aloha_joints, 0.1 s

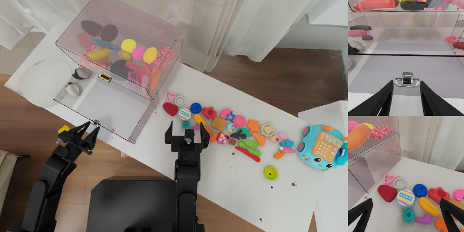R joints 1 5 -2 -113 -4 -1 42, 449 -236 119, 94 -2 -35, -2 -100 1, 99. L joints -1 -11 -11 103 12 -12 -29, 444 118 72, 86 -40 -31, -42 -91 -1, 40. Camera 339 -188 686, 24 0 -97, 2 -100 1
[-0.010, -0.185, -0.188, 1.802, 0.214, -0.213, -0.500, 0.40, 0.019, 0.094, -0.034, -1.964, -0.078, -0.025, 0.736, 0.99]

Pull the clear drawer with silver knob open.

[-0.029, -0.188, -0.186, 1.821, 0.217, -0.212, -0.499, 0.31, 0.017, 0.097, -0.036, -1.969, -0.081, -0.024, 0.743, 0.99]
